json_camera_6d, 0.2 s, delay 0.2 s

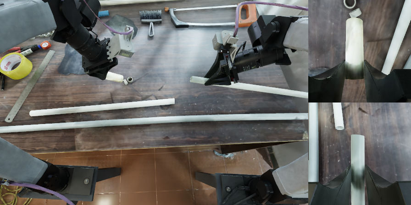R 177 -77 521, -84 22 49, 6 -87 48, 21. L -171 -100 529, 32 33 89, 19 90 -40, 28. Camera 540, -3 -37 -93
{"right": {"position": [0.177, -0.077, 0.521], "rotation": [-0.533, -0.436, -0.725, 0.056, -0.873, 0.484], "gripper": 0.021}, "left": {"position": [-0.171, -0.100, 0.529], "rotation": [0.929, -0.294, -0.223, 0.188, 0.897, -0.400], "gripper": 0.028}}

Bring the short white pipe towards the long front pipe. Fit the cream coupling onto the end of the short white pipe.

{"right": {"position": [0.193, -0.059, 0.498], "rotation": [-0.466, -0.319, -0.825, -0.041, -0.924, 0.380], "gripper": 0.000}, "left": {"position": [-0.167, -0.110, 0.526], "rotation": [0.969, -0.238, -0.069, 0.198, 0.910, -0.365], "gripper": 0.000}}
